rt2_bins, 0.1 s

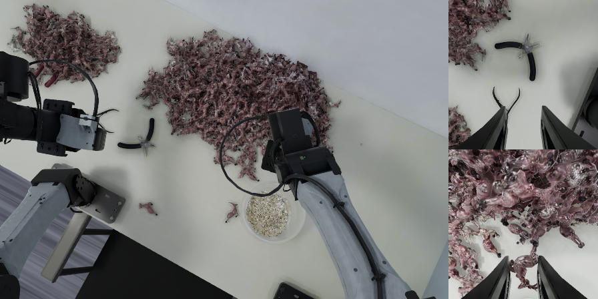R 296 -82 49, 21 3 -98, 21 -98 2, 29. L 139 317 134, 24 -28 -93, -94 -32 -14, 35. Camera 152 6 753, 13 6 -99, 45 -89 0

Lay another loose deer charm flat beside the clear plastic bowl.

0 128 128 128 128 128 128 196 128 128 128 128 128 128 160
